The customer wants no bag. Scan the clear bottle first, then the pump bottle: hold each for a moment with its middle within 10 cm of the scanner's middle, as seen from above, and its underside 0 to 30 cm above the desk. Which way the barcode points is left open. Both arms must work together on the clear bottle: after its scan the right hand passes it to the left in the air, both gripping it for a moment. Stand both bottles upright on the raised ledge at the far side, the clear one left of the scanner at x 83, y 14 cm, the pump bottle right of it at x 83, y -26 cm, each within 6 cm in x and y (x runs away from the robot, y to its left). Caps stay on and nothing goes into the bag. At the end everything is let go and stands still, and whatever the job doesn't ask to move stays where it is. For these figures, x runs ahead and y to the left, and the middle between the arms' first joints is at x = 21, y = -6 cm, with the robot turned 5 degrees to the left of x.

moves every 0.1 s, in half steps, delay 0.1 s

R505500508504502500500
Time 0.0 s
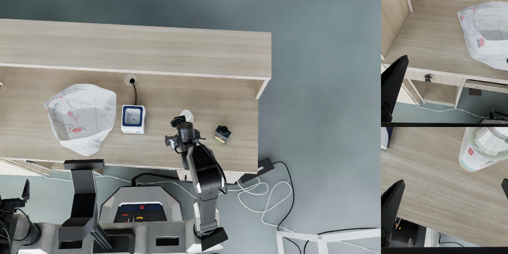C574 R490836340479580556596507526106 L343805286492530595600499509106

R511500517508504499500
R520504526514506499500
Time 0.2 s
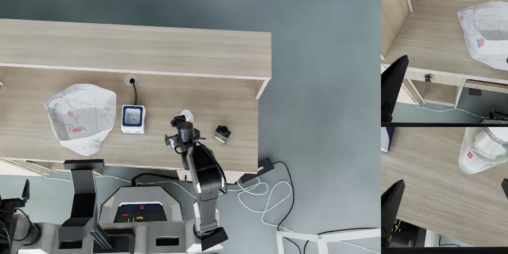C574 R490836341479578558596507526106 L343805286492530595600499509106

R529508534516508497500
R531512538518510497500
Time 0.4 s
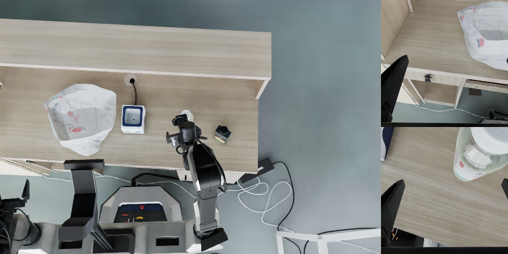C574 R492835344480575563597505525106 L343805286492530595600499509106

R533512541518512497500
R523518542516510497500
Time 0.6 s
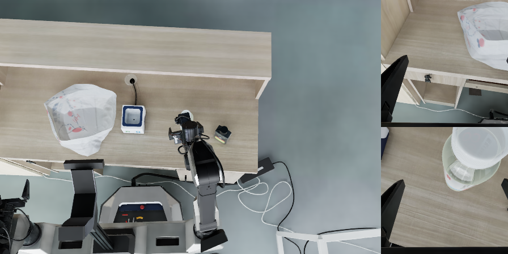C574 R495835349482570569598503522106 L343805286492530595600499509106

R511520543516506499500
R503520534512502499500
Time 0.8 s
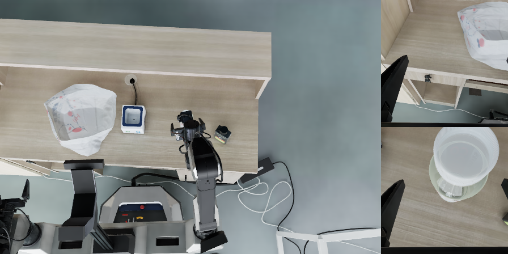C574 R496836353484565575598501519106 L343805286492530595600499509106

R502520526506502500500
R503512514
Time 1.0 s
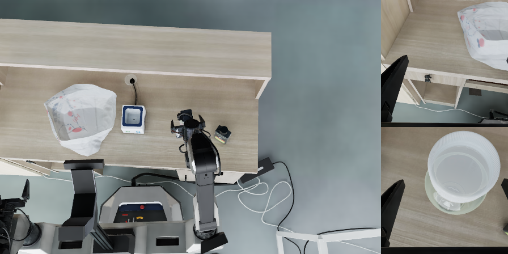C574 R496838356485562577598501519106 L343805286492530595600499509106

R504506506
R502502504
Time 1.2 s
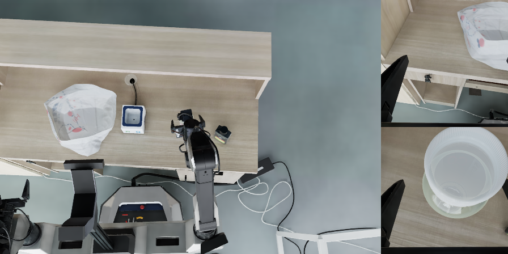C574 R496839356485562577598501519106 L343805286492530595600499509106

R502500504
R502500504
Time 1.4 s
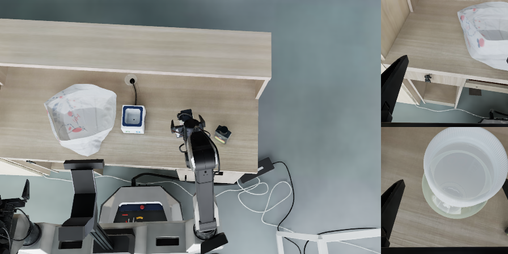C574 R496839356485562577598501519106 L343805286492530595600499509106

R502500504
R502500504
R502500504
R502500504
R502500504
R502500504
hold
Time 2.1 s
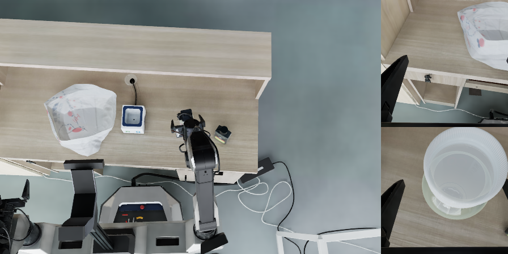C574 R496839357485562577598501519106 L343805286492530595600499509106

hold
hold
R502500500500500500460
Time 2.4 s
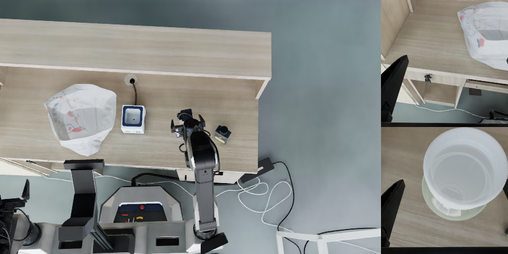C574 R496839357485562577598501519106 L343805286492530595600499509106

R502500500500500500460
R502500500500500500460
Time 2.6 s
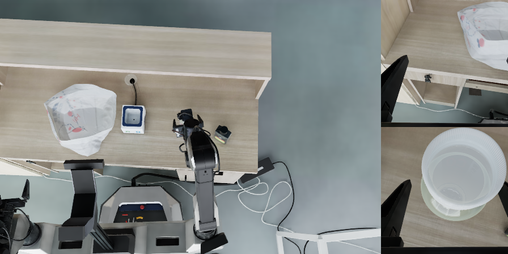C574 R497839357485562577598500519082 L343805286492530595600499509106

R500500500500500500460
R500500500500500500460
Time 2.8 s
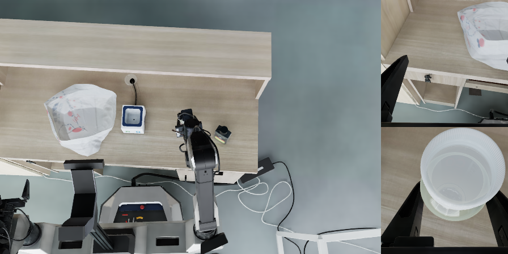C574 R497839357485562577598501519058 L343805286492530595600499509106

R500500500500500500460
R500500500500500500460
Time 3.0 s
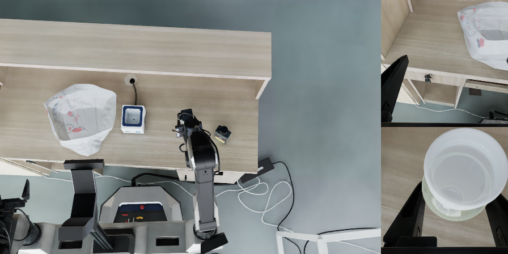C574 R497839357485562577598501519057 L343805286492530595600499509106

R500500500500500500460
R498468506506500500490 L509486511500506500500
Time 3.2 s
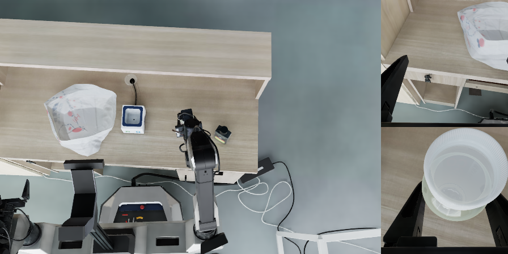C574 R497839357485562577598501519057 L343805286492530595600499509106

R497438514510500501490 L518470525500514500500
R493406515510500501490 L530452544498522500500
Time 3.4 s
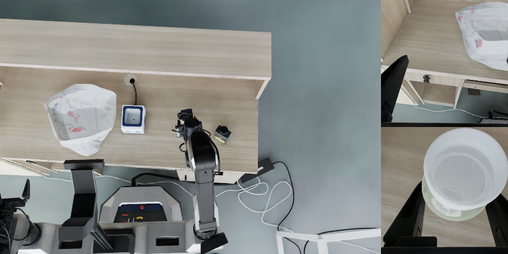C574 R497839356485564576598500519057 L343804288494530595600499506106

R490376521516498503490 L543440557498530498500
R467358519516490505490 L552434576496534500500
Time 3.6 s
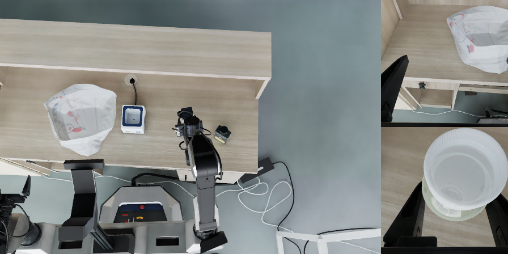C574 R497833356486565575598500518057 L347799292502530595600499498106

R449354518516484505490 L561434591498538500500
R421366518516474505490 L562446605498536500500
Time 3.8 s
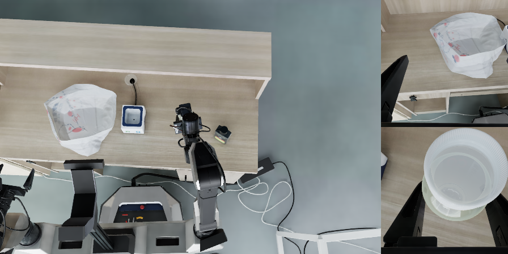C574 R494823357483565575598500522056 L353792300515530594599499484106

R403380518516466505490 L581458610498544498500
R385412515512460505490 L587478611498542498500
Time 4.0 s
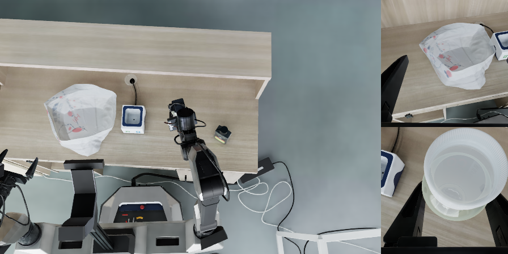C574 R487814358476563574595500531056 L359786310528530591596499471106

R377432514510458505490 L585490612500538498500
R371450514508456505490 L595512605498538498500
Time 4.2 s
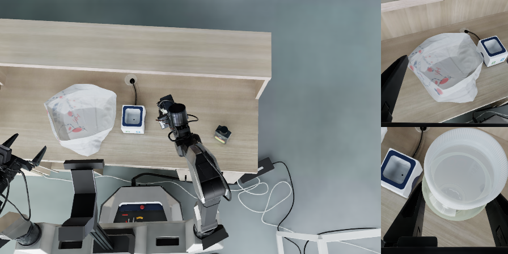C574 R476808359466562571590499544056 L368783321541529586591499457106

R371460514506456506490 L598522601500538498500
R373462514506458506490 L605540590502538498500
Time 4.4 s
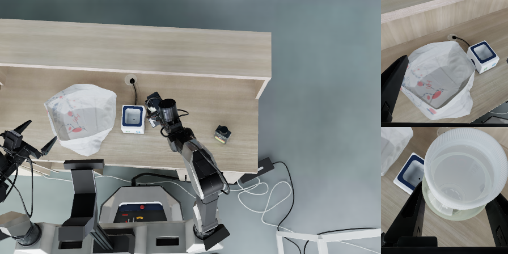C574 R465805359455561565582500557056 L377784331552529580584498446106

R377462512506458506490 L605552584502536498500
R392464511506464506490 L610568570502536498500
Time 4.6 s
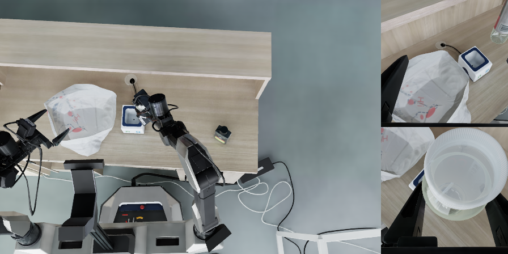C574 R453803360446562558573500568056 L387787340563527573576499435106

R408468509506472506490 L611576559502536498500
R434470507506480506490 L610588541502536496500
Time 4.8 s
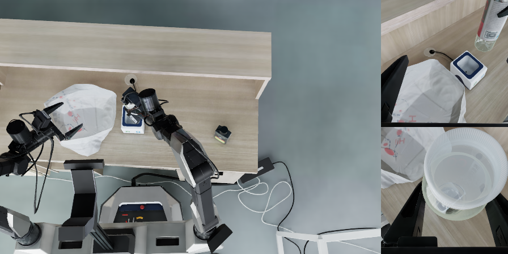C574 R444802361440561551565500576056 L398794347572525565567499426106

R450472506506484506490 L607592532504534496500
R472472504506492506490 L604592522504528496500
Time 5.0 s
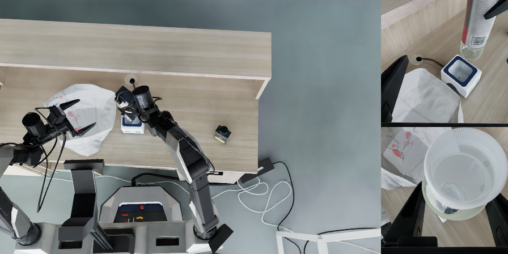C574 R439802361437562547560500580056 L408801350580523556558499418106

R484470505508496505490 L600584518504524496500
R492468503506498506490 L590556521504516494500
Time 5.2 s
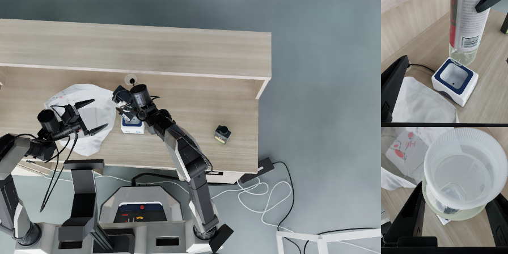C574 R437802361436562546558500581056 L418810353585521549550500413106

R492466503507498508490 L581530530504506494500
R492466503509498507490 L573512532505502492500
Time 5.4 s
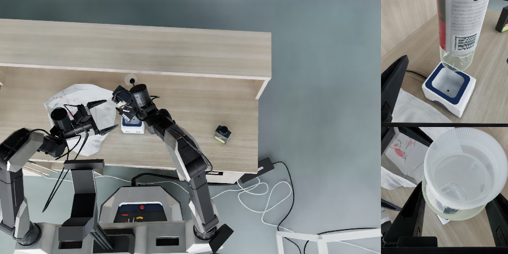C574 R437802361436562546558500581056 L426816355587520545546499411106

R492466503509500507490 L569504531505502492500
R492466503506500506490 L554508524504502496460
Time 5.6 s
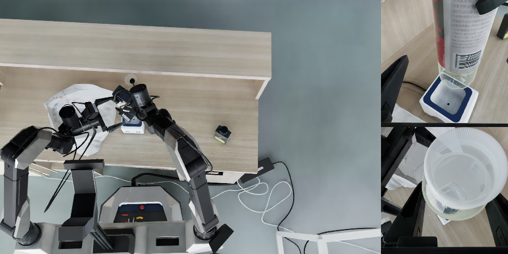C574 R437802361436562546558500581056 L433816358588516545546500411106

R492464503506498506490 L541508517502502496460
R492462503509498507490 L521500508500500498460
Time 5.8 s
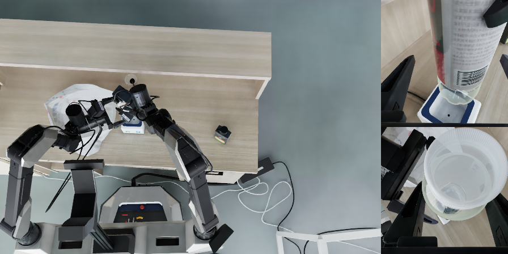C574 R437802361436562546558500581056 L437817361588514545545500411082

R492464503509500507490 L508498503500500500460
R494466500507500508490 L502498502500500500460
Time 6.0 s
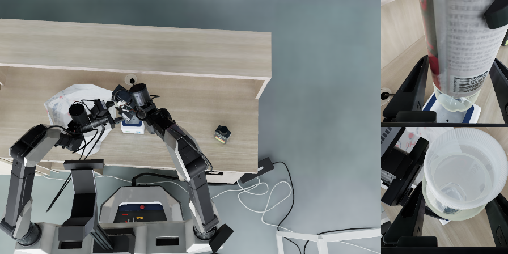C574 R437801362436562546558500581056 L439817361589514544545500411059

R492466501506498506490 L500498502500500500460
R492466501506498506490 L500496502500498500460
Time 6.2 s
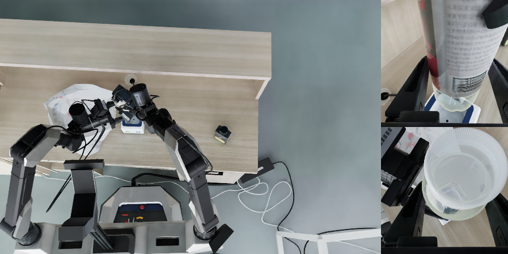C574 R437801362436562546558499581056 L440817361589514544544500410057

R492466501507498508490 L500496502500500500460
R492472499506498506490 L500496502
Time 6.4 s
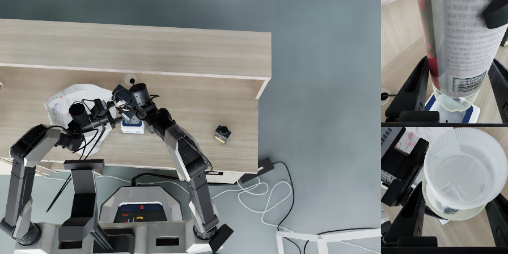C574 R437801362436562546558499581056 L440817361589514544544499410057

R492476499504498506490 L500494502
R492480497504498506490 L500492502
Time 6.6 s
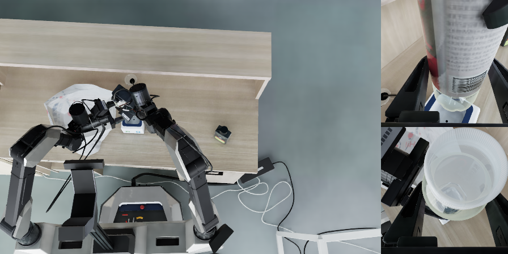C574 R437801362436562546558500581056 L440817361589514544544499410057

R494482496502498504490 L500490502
R494486496 L500488504504498500490
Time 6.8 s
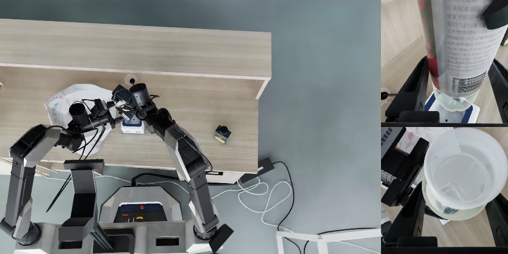C574 R437801362437562546559500581056 L440817361589515544544499410057

R494488496502498502490 L500484504
R494492494 L500484506
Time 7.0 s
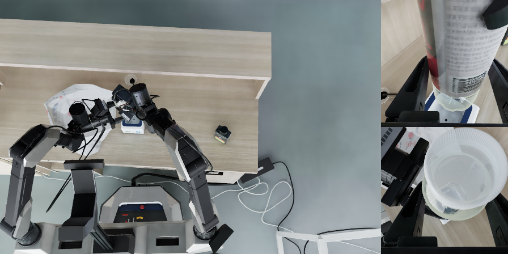C574 R437801362437562546559500581056 L440817361589515544544499410057

R494496494500498500490 L500482506
R494494494500498500535 L500480506
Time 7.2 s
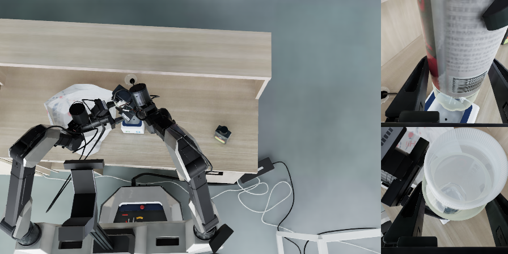C574 R437801361437562546559500581056 L440818360589516544544499410057

R494490494500498502535 L500478506506498498490
R494488494500498502528 L500474506508500495490
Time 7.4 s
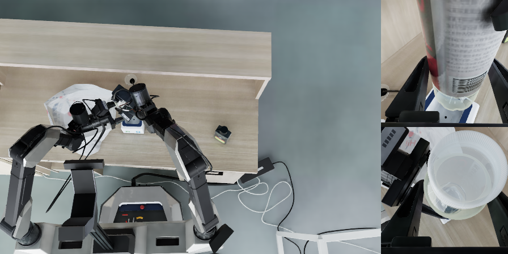C574 R437801361437563546558500581072 L439819361588518544545498411057

R496490496500498502508 L502464506509502493490
R513488485 L491446509509498493490
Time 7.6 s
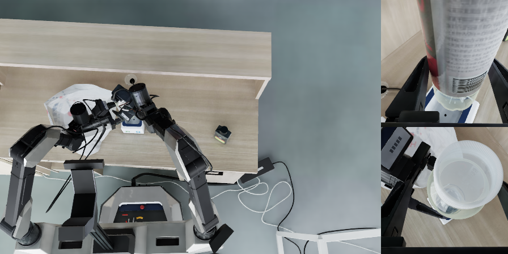C574 R437800362436562546558500581089 L439820360588518544545498411057

R528486474 L479430514509494493490
R553480460 L465400519511488493490
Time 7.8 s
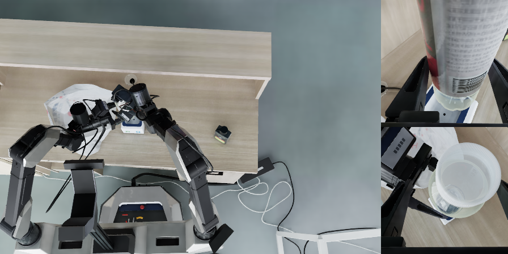C574 R437799360435562545558501582090 L439819360588519544545497411057

R573478454 L454380524513486493490
R595484454 L444362523513484493490
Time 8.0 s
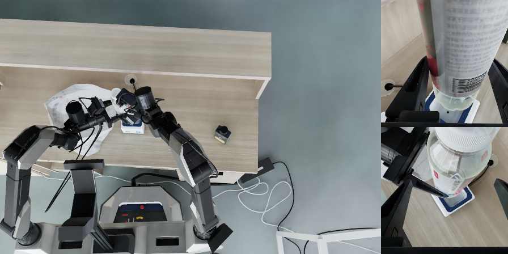C574 R443799356435562544557501582090 L435813362586519547549497413057

R609488455502500500500 L436354525511482493490
R618506467 L432354531513480493490
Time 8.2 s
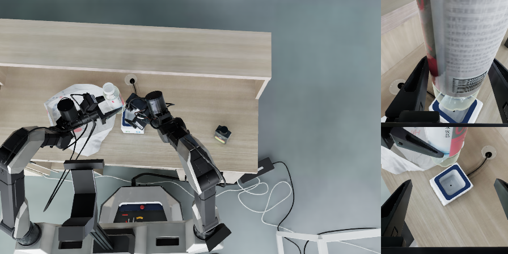C574 R452798352435562544556501583090 L430804363583520552553498416057

R617518477502502498500 L429354542513478493490
R617530485 L426368560513476493490
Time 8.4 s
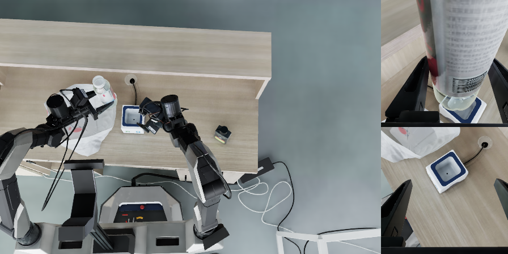C574 R463799349434561544555500583090 L424795366579520557559498419057

R615536489498504496500 L424380574515472493490
R616538491496504496500 L425404590516470495490
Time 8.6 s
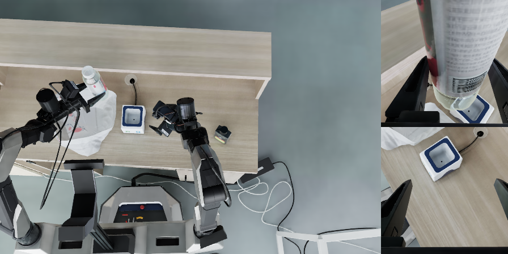C574 R474802347434562543555500584090 L417787372574519564566498425057

R613540489496504496500 L427424598514472495490
R611542489496504496500 L432444608512472495490
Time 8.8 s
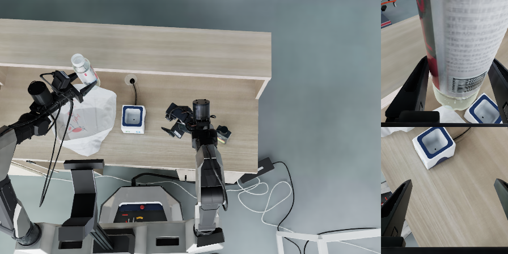C574 R482804347435562543554499584090 L411782378569519570571499430057

R611546489494504498500 L437462613512472497490
R612546491494506498500 L441468611512472497490
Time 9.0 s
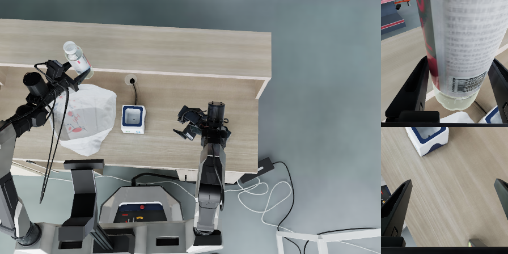C574 R495809345435563543554498584090 L403781391560519578579499439057

R612546491494506498500 L442468607512474497490
R608542491494504498500 L454480584514480497490
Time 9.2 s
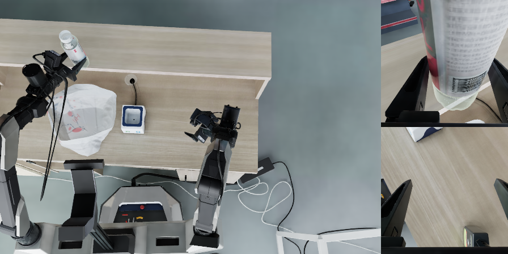C574 R505813344436564542554498584090 L398783402553520583584499446057

R608544491494504500500 L467492563516486495490
R608542491494504500500 L483500533514492495490
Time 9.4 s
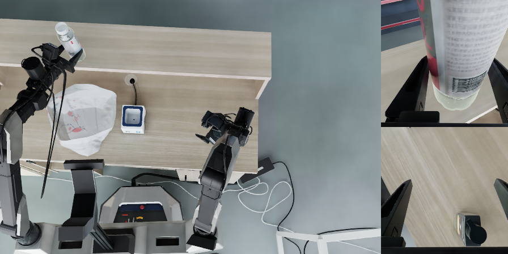C574 R516816343437565542553498584090 L393785409547519586588499452057

R610544491492506501500 L491498515512496497490
R598544492494504500500 L494460498516498497490
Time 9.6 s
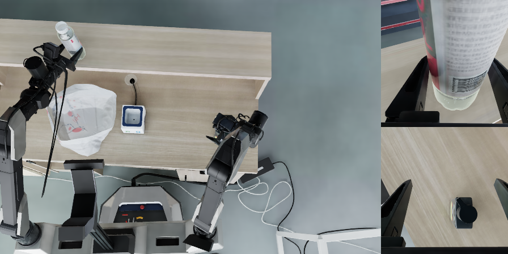C574 R526820342437566542553498585090 L392789412546517587589499454057

R588548493494504502500 L494440494518498495490
R560552493494504502500 L496456496512500495490
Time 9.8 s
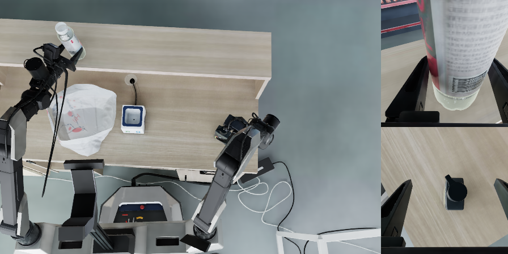C574 R535824341438567541554498584090 L392789412545516588589500454057

R538556495 L496472500510500497490
R516546497 L496486502506500500540
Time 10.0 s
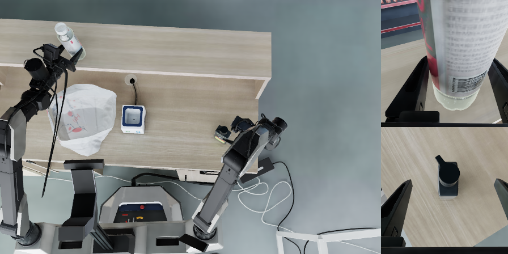C574 R541828341438567541555499584090 L392789412545515588589499454057

R506534498 L498502504502500500540
R500518498 L496504504500498500540
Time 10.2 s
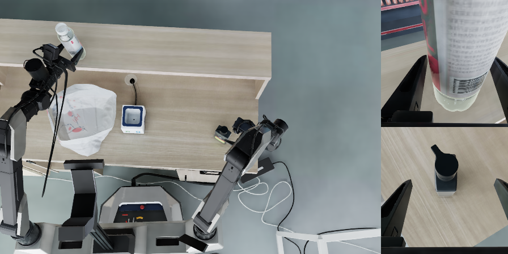C574 R543832341438567541555499584090 L392788412546514588589500454074

R496506498 L496502502500498500522
R496500498 L498500502500500500507
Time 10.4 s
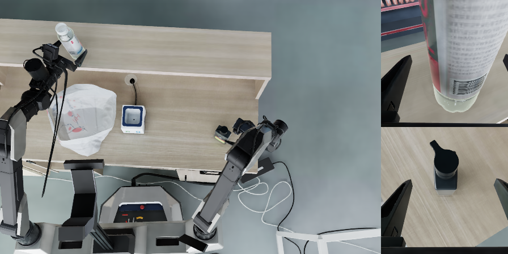C574 R543834341438567541555499583090 L392788412546514588589500454101

R496500498
hold
